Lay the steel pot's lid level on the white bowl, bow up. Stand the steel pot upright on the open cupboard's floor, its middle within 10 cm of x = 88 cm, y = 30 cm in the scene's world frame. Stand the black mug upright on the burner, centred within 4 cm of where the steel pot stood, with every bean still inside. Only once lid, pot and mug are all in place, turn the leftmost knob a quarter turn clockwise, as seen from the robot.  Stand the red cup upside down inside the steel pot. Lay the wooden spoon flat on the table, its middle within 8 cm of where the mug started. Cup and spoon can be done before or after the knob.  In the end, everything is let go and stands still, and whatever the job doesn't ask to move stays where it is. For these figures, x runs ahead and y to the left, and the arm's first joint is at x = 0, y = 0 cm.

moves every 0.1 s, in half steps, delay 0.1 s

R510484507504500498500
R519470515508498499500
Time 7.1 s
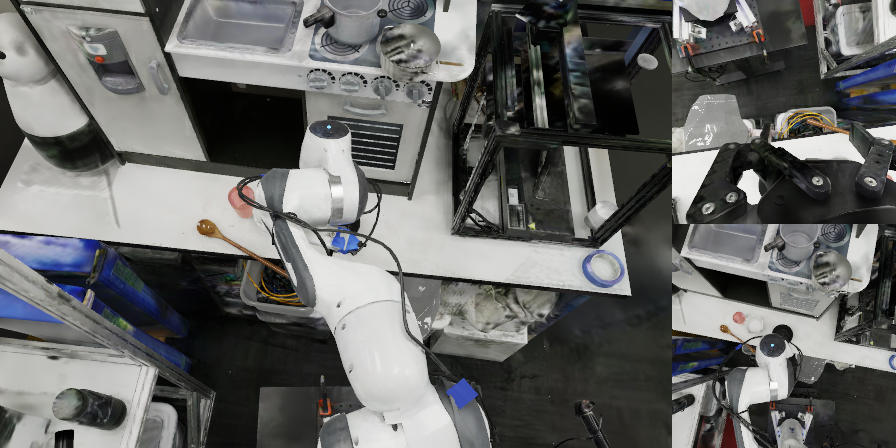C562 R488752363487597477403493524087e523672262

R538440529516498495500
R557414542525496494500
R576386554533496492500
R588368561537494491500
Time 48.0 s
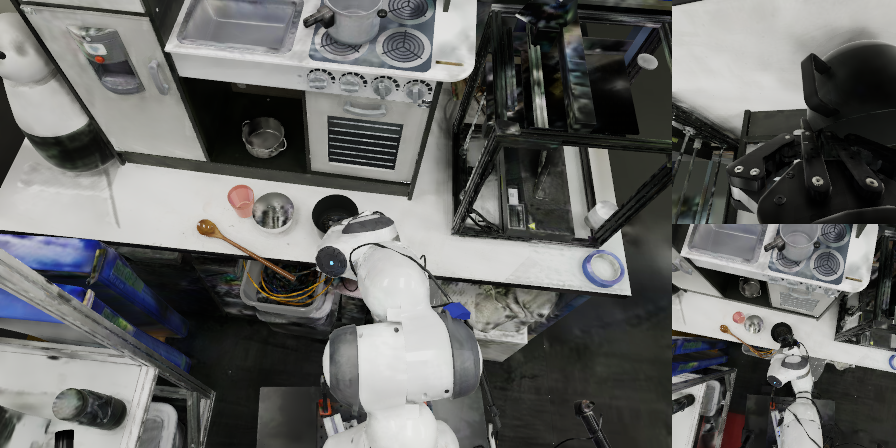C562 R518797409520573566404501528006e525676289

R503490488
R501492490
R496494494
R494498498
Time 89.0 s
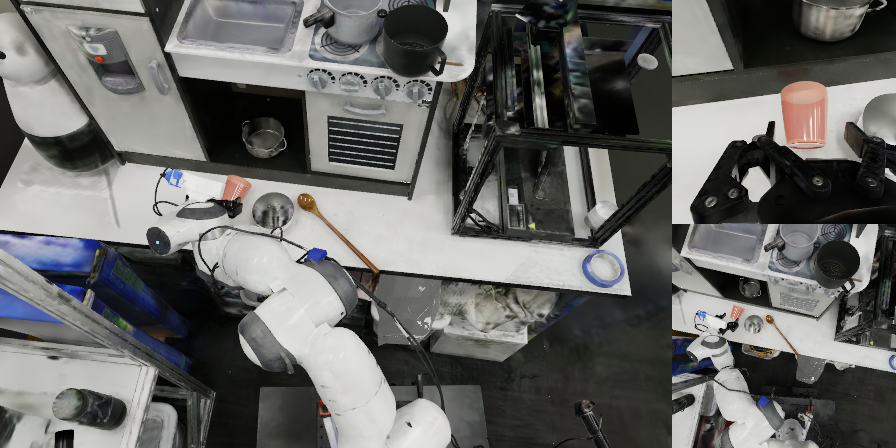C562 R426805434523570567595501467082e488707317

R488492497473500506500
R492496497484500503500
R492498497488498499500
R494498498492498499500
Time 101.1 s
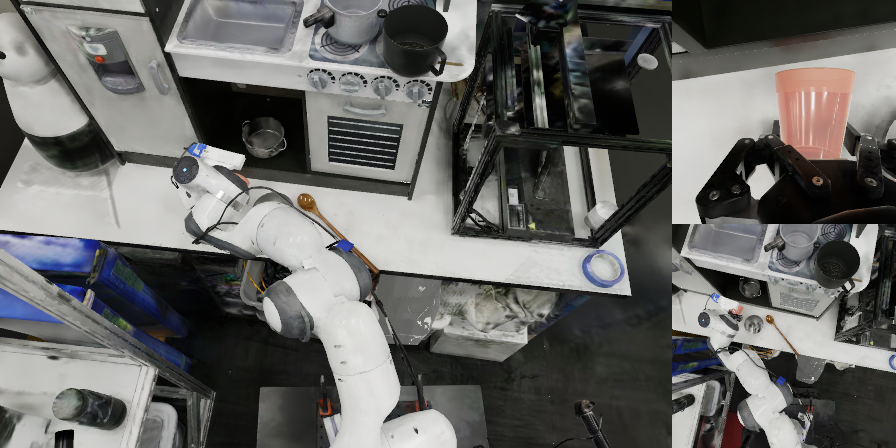C562 R427821441511594534595500469063e494726332

hold
hold
hold
hold
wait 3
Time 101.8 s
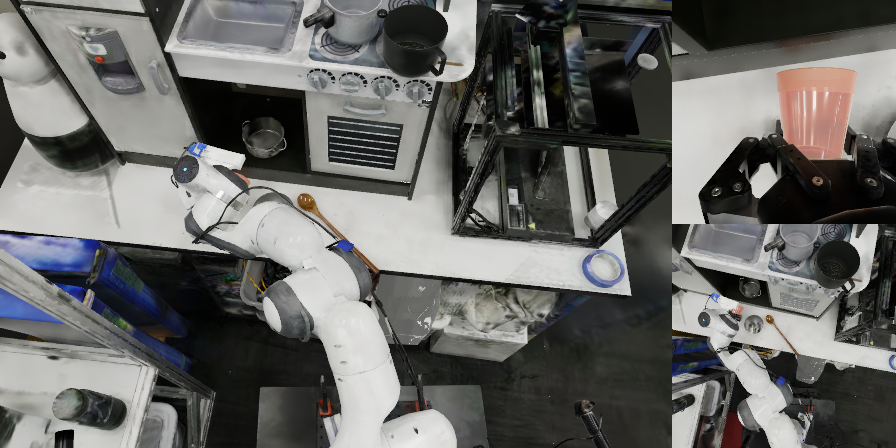C562 R426821441511594534595500469062e494726332

hold
R499488492
R499474486
R499462480
R502450476
R508456478
R514468477
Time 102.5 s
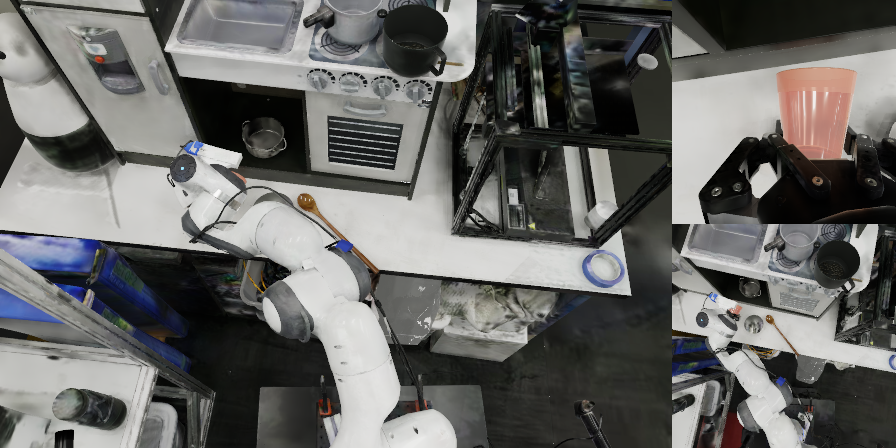C562 R424818441509594534595502470062e494725331

R520480477
R520488479
R520490479
R519490481
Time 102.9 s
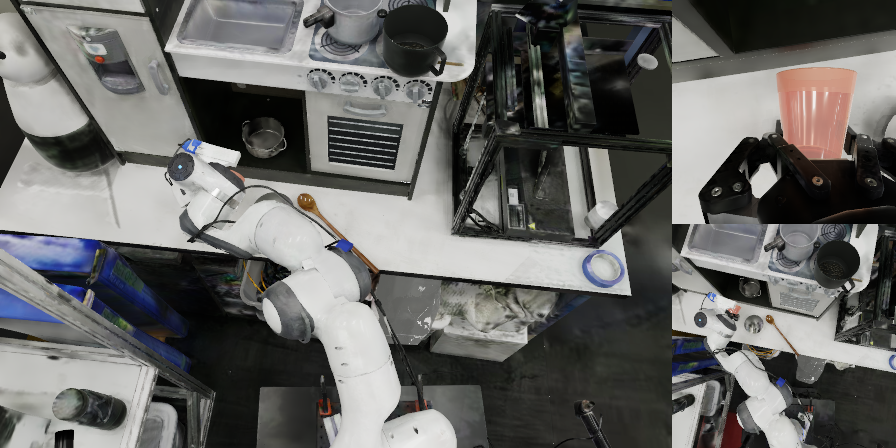C562 R424816440509594534595502470062e494723331

R519490483
R517494485
R515500491
R508504495
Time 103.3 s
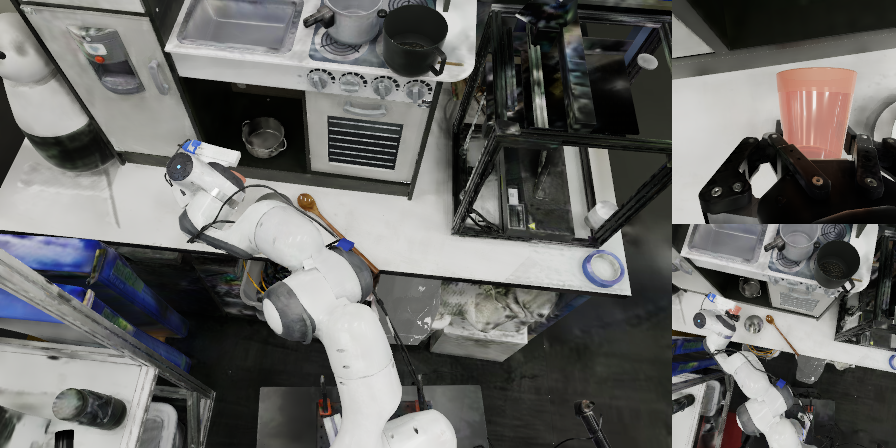C562 R426814438511594534595500470062e495721330

R504506498
R498504502
R496502504
R494500506
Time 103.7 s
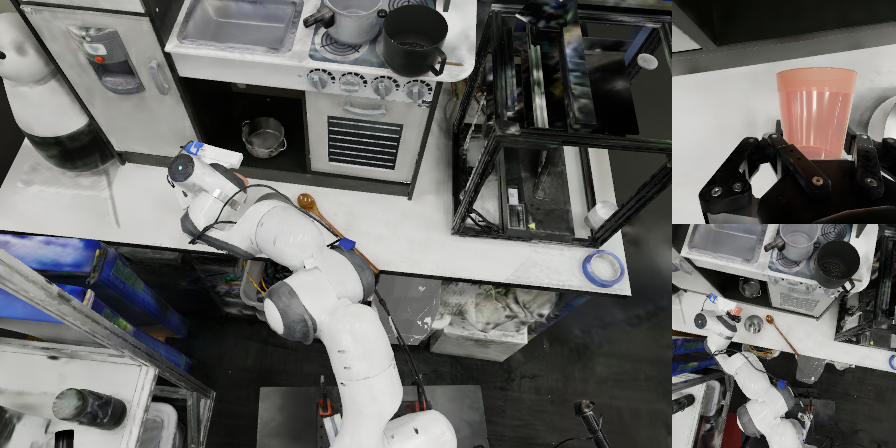C562 R427815437512594533595499469062e495720330

R494500506
R494500506
R494500506
R494500506
R494500506
R494500506
R494500506
R496500506
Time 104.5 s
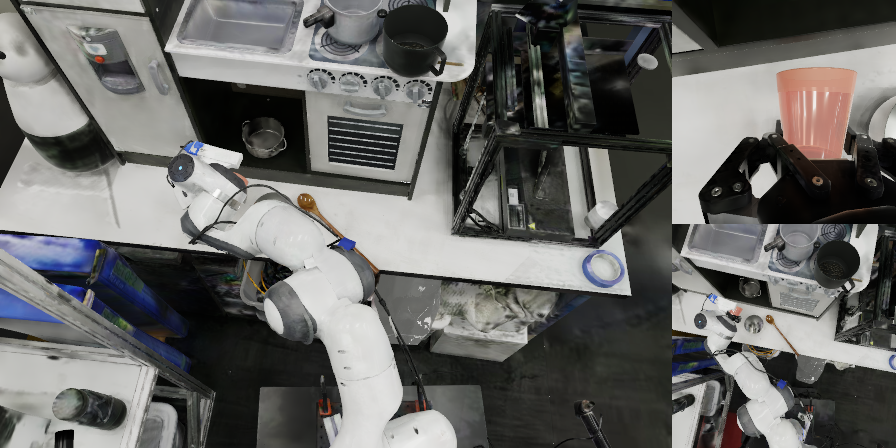C562 R427815437511594533595499469062e495720330

R496500504
R498502504
R498504504
R500504504
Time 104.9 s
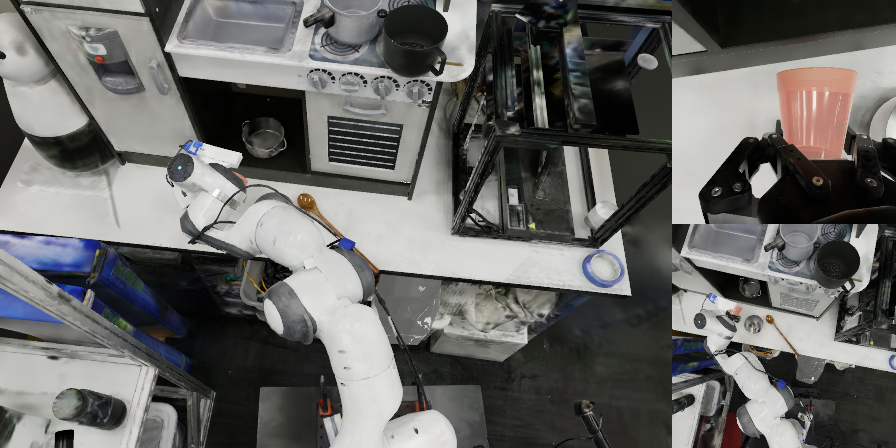C562 R426815438511594534595500469062e495720330

R500504502
R500504502
hold
hold
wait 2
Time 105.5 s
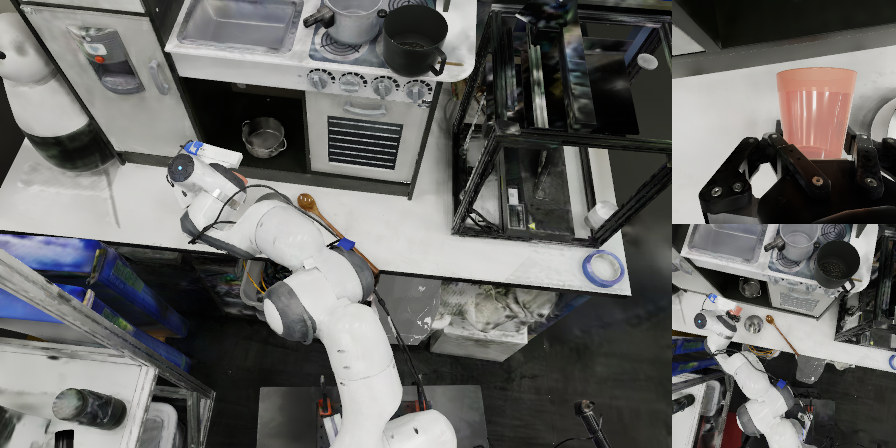C562 R426815438511594534595500469062e495720330

hold
R500482498508506501490
R500466498514512503490
R502430494530524504490
R509398489542532505490
R517376481549546514490
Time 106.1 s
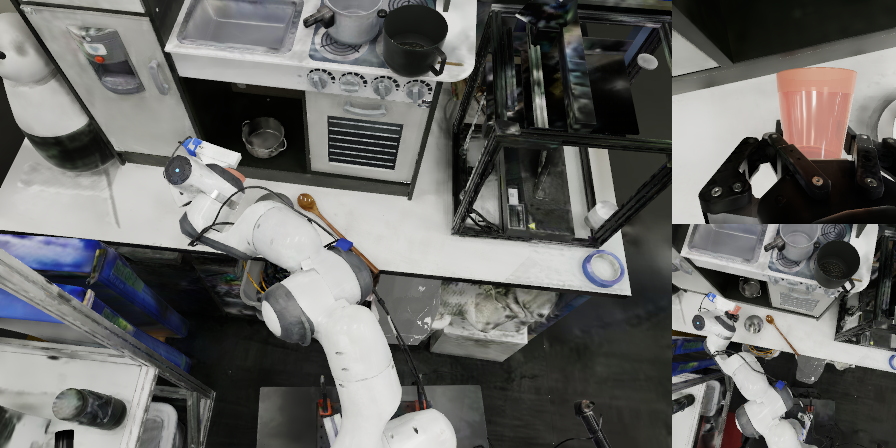C562 R423809440511590543592508461062e494717327

R528370476552556524490
R540382479550562534490
R549398484547564542490
R553420488545564549490
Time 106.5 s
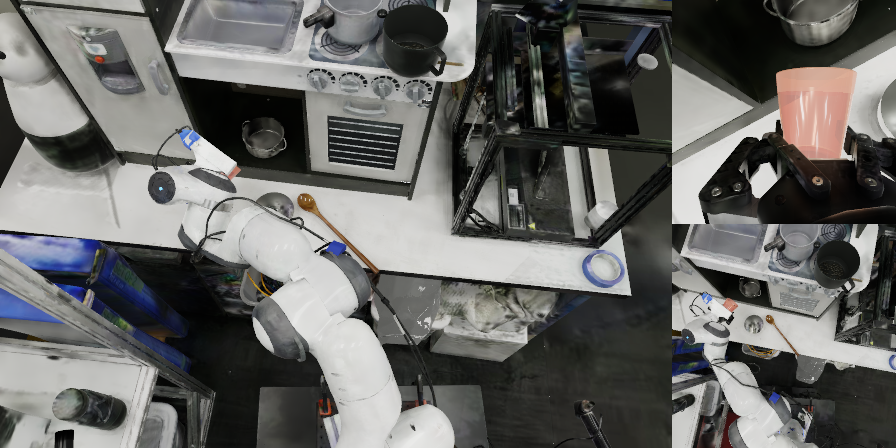C562 R423791441513578562573535441062e492707319

R553434494542564553490
R550444496538564557490
R546450497538562559490
R544452499538560563490
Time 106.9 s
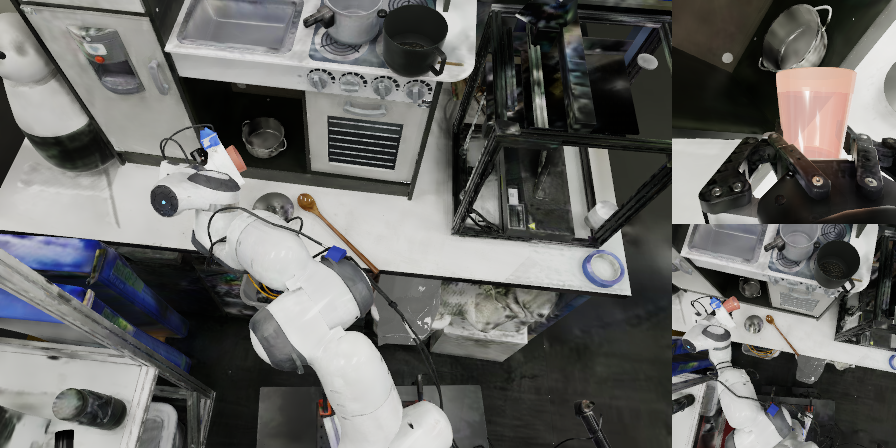C562 R427782444514567573537565434062e492701314

R544456501538560563490
R544460503535558565490
R544460505535556567490
R543464509535554569490
